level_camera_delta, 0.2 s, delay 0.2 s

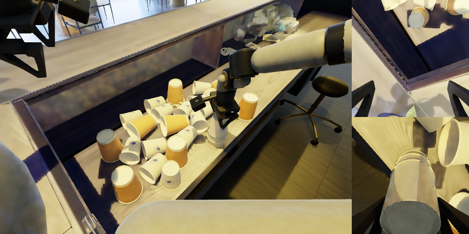R 156 446 423, 3 100 -2, -16 3 99, 59. L -256 158 321, -10 98 19, 19 21 -96, 89. Base. Camera 574, 0 71 70, 100 0 0

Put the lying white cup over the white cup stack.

R503501503502500498497 L500500500500500500500 B500500500
